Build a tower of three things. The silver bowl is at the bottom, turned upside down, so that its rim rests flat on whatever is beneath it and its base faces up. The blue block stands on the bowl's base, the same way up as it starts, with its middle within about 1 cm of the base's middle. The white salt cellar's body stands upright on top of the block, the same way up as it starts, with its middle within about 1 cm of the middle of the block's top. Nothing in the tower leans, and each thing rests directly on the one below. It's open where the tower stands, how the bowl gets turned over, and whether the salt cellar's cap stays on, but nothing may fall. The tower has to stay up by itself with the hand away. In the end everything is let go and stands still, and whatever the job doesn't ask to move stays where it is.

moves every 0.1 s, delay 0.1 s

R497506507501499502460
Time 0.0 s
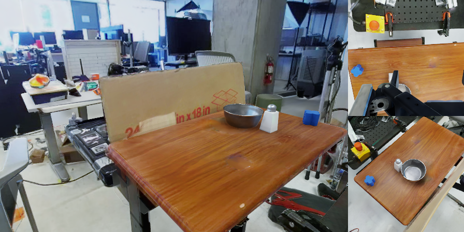C520 R586463351491598485420484442088e639390247

R494512513502497505460
R489521524504495509460
R485528531505493512461
R485528530504494512470
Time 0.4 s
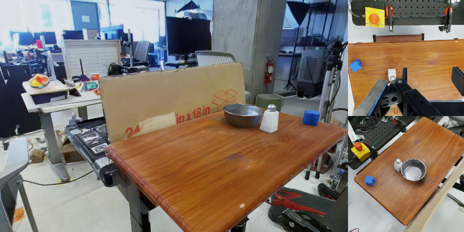C520 R584467356487598488423482438055e638389249

R484529531505493513480
R483529533505493513490
R482530535506492514500
R486523527505494511500
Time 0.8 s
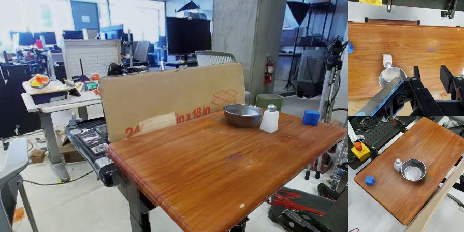C520 R580476365476597491430476433035e636388255

R486524528505494511500
R484524530505494512500
R482527535506493514500
R487523529505494511500
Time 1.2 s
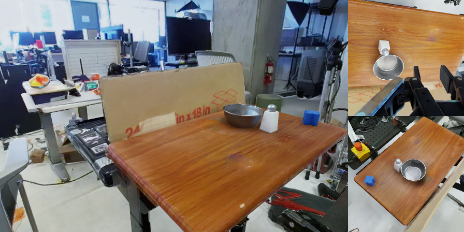C520 R576483372465593494437472427035e633388262

R487525531506494511500
R485525533506493511500
R483526538507493513500
R487521533506494509500
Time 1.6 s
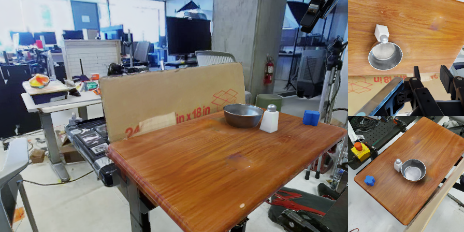C520 R571492380453588495447467422035e627388272

R487523537506494509500
R485524539507494510500
R483526544508493512500
R488522537507494509500
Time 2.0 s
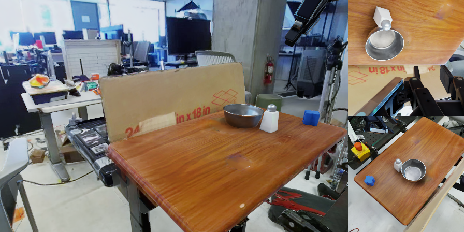C520 R568498387444583497454466418035e621390280

R488524538506494508500
R485524538506493510500
R483526541506492512500
R489521535505493510500
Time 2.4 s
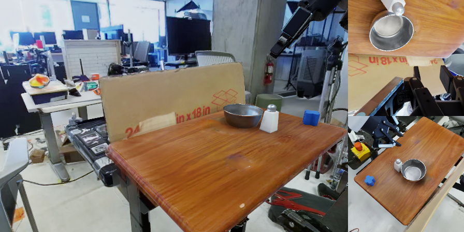C520 R564505396437578499461467414035e612394290

R489524537505493510500
R486524539506492512500
R483526542507492514500
R487521536505493511500
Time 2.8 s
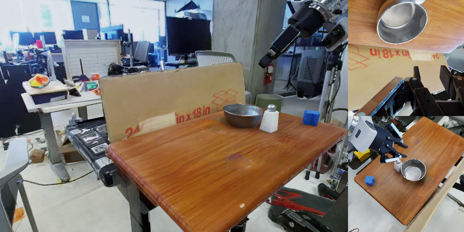C520 R561513404430571498470468410035e605401301

R488526535506493511500
R486528534506492513500
R485529535507492515500
R488525530506493512500
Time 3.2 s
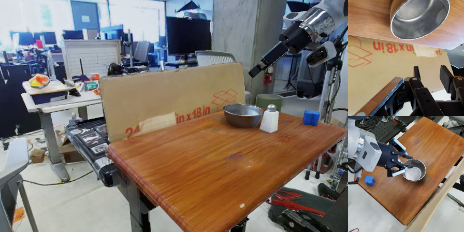C520 R557521412423564497479470407035e601410312

R492525525505494511500
R493521519505495510500
R493517515505495510500
R495514513505496509500
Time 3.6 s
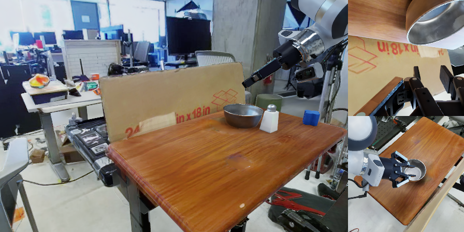C520 R556530416418558495486472405035e601418320

R496511512504497508500
R496508511503497508500
R496505510503497507500
R497504510503498507500
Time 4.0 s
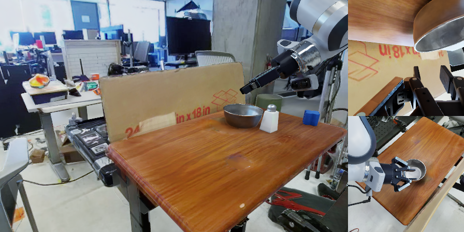C520 R555535417416554493490473404035e601423324

R497504510503498506500
R497504509503498507500
R497502508503498506500
R498499508502499505500
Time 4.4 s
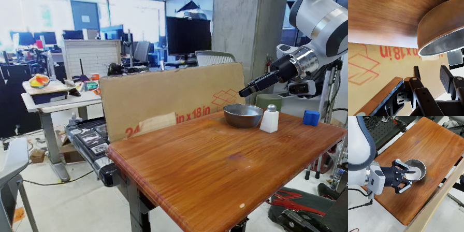C520 R555537417415552493493474404035e601426326

R498497508502500504500
R498495507502500504500
R498494507502500504500
R498494506502500504500
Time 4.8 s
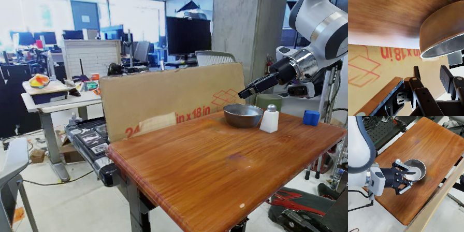C520 R555537418414551493493475403035e602427327

R499495505501500503500
R500498503
hold
hold
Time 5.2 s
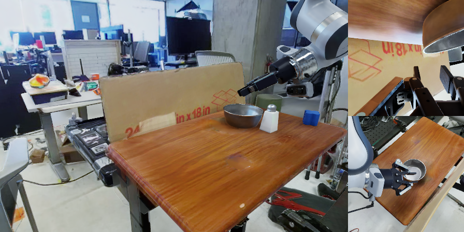C520 R555536419413549494494476403035e603428328

hold
hold
hold
hold
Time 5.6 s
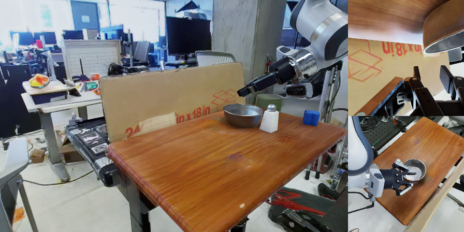C520 R554537419413548493494476403035e603428328

hold
R496507498
R493513497
R490518497
R492517498
R493516499
R494514501
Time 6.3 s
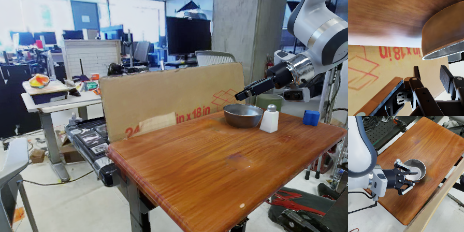C520 R552540417412547492495475403035e602430329

R495513501
R495513502
R495513502501501497500
R495513502501501497500
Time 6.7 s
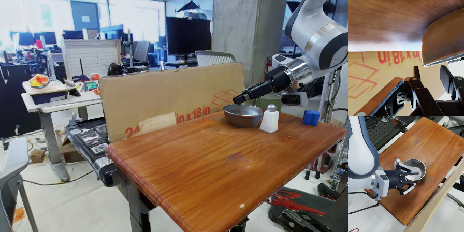C520 R550543417412546492495474403035e601432330

R495513502502501497500
R496510502502501497500
R498508503501501497500
R499506503501501497500
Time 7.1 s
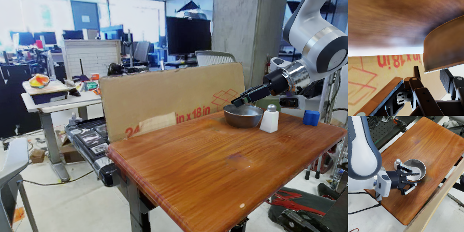C520 R549545417412546492496475403035e601433330

R500505503501501497500
R500505503501501497500
R500505503501501497500
R499505502
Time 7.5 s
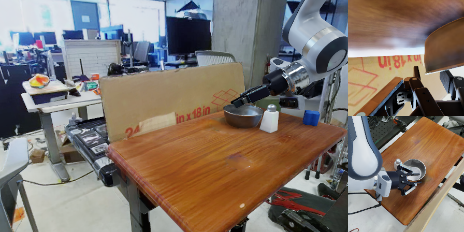C520 R549545417412547493495475403035e601433330

R499503501
R499502500
hold
hold
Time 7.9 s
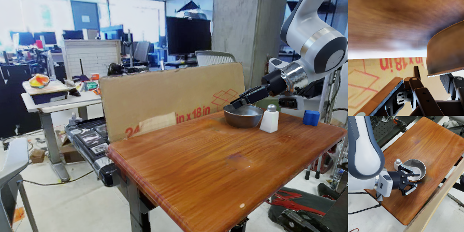C520 R549546417413549493494476403035e600433330

hold
hold
R501500500500500500465
R501500500500501500465
R501500500500500500468
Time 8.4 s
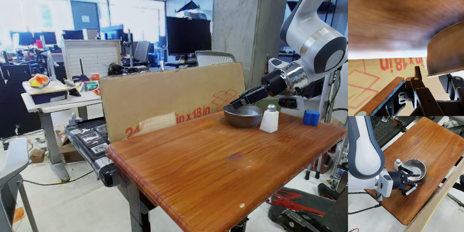C520 R549546417413549493494476403021e600433330

R501499500500500500479
R501499499500500500488
R501499499500500500494
R501499499500500500494
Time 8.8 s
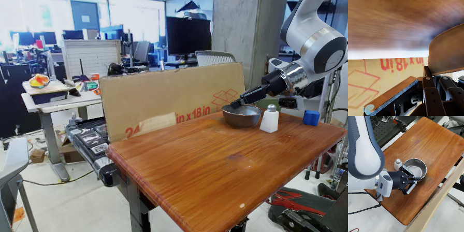C520 R549546418413549493494476403006e600433330

R501499499500500500494
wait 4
R500490499
R500480499
R500461497493503500494
R499444493485506500494
R495435474479508500494
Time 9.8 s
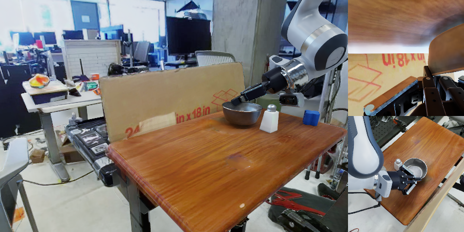C520 R549541419413548495491472404006e601429328

R492433455476509500494
R490449441477508501494
R489466434479507500494
R491481433481506500494
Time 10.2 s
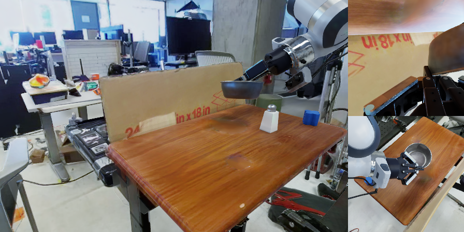C520 R546525410411546493483453413006e602417320

R495491447486505499494
R495493450486505498494
R494492451486506498494
R492491449485507499494
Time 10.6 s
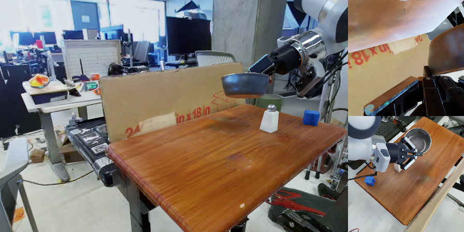C520 R544525394411545489479440423006e602409312

R492490458488506499494
R491489457488507500494
R490489455487508500494
R489489450486508500494
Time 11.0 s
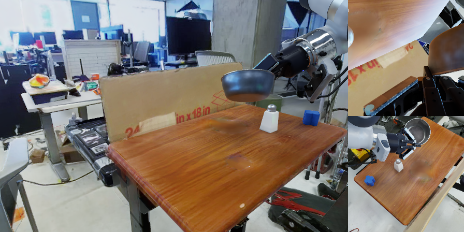C520 R542524383411544489475432431006e603405307

R491490459488507500494
R491489458488507499494
R491489457487507499494
R490489452486508499494
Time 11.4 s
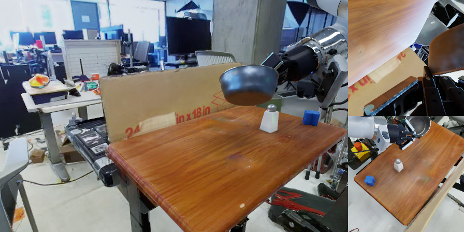C520 R540524372410543489471424441006e605400301

R491489459489506500494
R494489472473514497495
R497490486456522495494
R499490495444527493495
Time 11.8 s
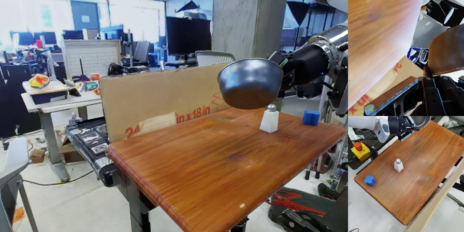C520 R538523362410542489464414464006e606397296

R498491498455522495494
R498493498451522494494
R498495499445524493494
R498495500437528492494
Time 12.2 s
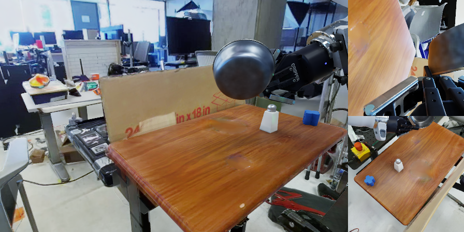C520 R538522361409541491458412520006e607397295

R497495501433529492494
R498496501431530492495
R498498502430530492495
R499499502429530492495
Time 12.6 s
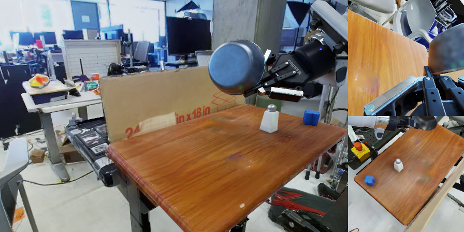C520 R538521361410542492469449580006e607397295

R497509490444522495495
R494517478459513499495
R491524469472507502495
R491533473478504503495
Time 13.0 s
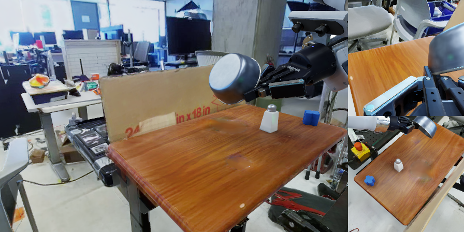C520 R537527355410542489486494599006e604400299

R492537481481504504495
R494537490484503504495
R494531497487503504495
R494525503490502504495
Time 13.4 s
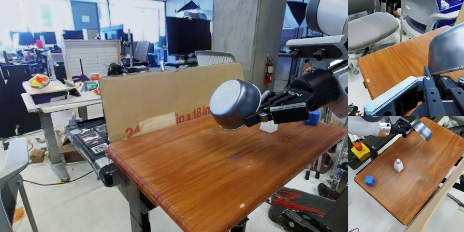C520 R537537350409540487489507599006e600404305

R493519505492502504495
R492515506494501504495
R493512505495501504495
R493509505496500503495
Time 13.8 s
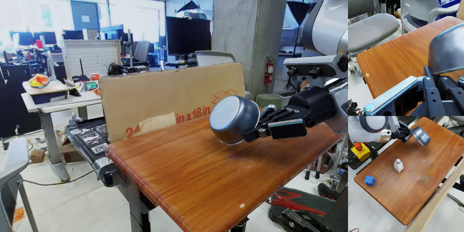C520 R537543350409539486490511599006e598409310

R493507505496500503495
R493506504496500504495
R493506504496501504495
R494506504496501504495
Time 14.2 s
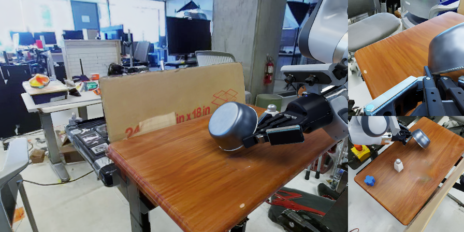C520 R537546350409538486490513599006e596412312

R494503504497501504495
R494500504497500504495
R495500503498500503495
R495500503498500503495
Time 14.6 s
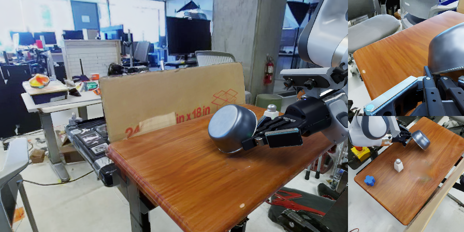C520 R537547350408537486491514599006e596413314

R495500502498500502495
R495500502498500502495
R496500502
R497500501
